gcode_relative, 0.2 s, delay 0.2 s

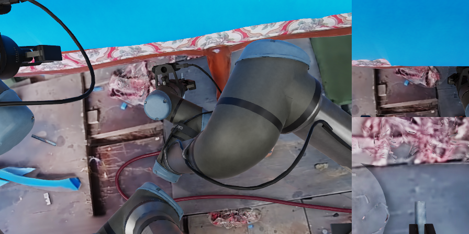R 576 159 114, 63 -11 -77, -2 -99 12, 9. L 381 365 654, 49 0 -87, 1 -100 0, 87. Camera -1 -11 1228, 37 16 -92, -2 -98 -18

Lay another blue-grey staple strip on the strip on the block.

T1 G91 G1 X-21.3 Y-18.0 Z-1.7 A0.1 B0.3 C2.0 S0.1
